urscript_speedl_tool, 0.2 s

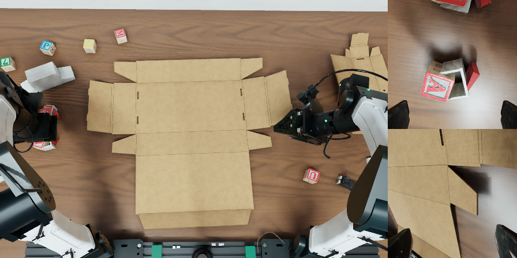R 262 803 265, -63 77 8, 77 63 -5, 69. L -389 831 256, -6 100 3, 99 5 10, 76. Camera 903, 2 95 32, 100 -2 0

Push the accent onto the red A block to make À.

speedl(in_tool([0.000, 0.000, 0.000, 0.00, 0.00, 0.00]), a=5) # right
rq_move(64) # right
speedl(in_tool([-0.002, 0.009, -0.005, 0.37, 0.26, -1.45]), a=5) # left
rq_move(92) # left
